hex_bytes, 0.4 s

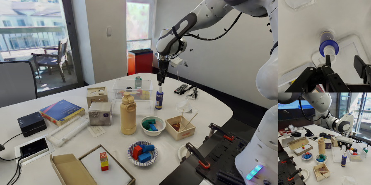R 164 426 937, 0 100 -1, -49 -1 -87, 46. Camera 648, 1 47 88, 100 -2 0

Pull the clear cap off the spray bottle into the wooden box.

7FC7FA7F880080080078D
